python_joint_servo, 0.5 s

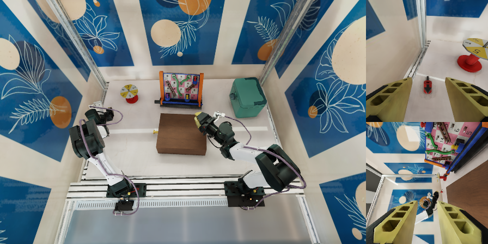R joints 33 80 23 56 -9 90, 321 -65 211, 74 67 -2, -1 -1 -100, 34. L joints 27 112 47 42 12 4, 459 493 83, 90 22 -39, 25 -97 2, 59. Camera -146 7 973, 50 0 -87, -2 -100 -1
right.servo_j([0.580, 1.400, 0.409, 0.984, -0.162, 1.568])
right.gripper.move(0.034)
left.servo_j([0.467, 1.957, 0.827, 0.730, 0.211, 0.072])
left.gripper.move(0.059)

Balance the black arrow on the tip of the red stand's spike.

left.servo_j([0.478, 1.973, 0.855, 0.731, 0.229, 0.101])
left.gripper.move(0.060)
